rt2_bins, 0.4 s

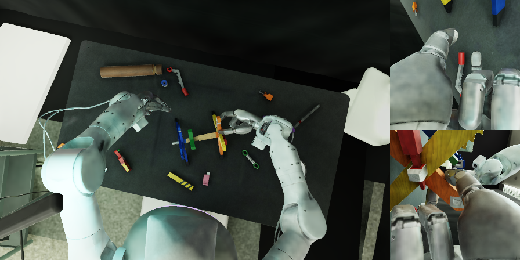R 452 -71 112, -54 82 -22, -68 -27 68, 23, tips -48 -80 197, -46 -112 198, -27 -79 96, -7 -82 91, 12 -87 82. L 492 141 105, -22 -76 -61, 33 53 -78, 36, tips -53 72 196, -51 117 196, -26 78 96, -7 82 92, 11 86 82. Camera 381 10 1287, 4 1 -100, 16 -99 0

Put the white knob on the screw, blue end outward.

0 128 128 128 128 128 128 255 128 128 128 128 128 128 128 128 128 128 128 128 128 128 128 141 132 128 153 107 79 150 128 128 128 128 128 128 128 128 128 128 128 128 128 128 128
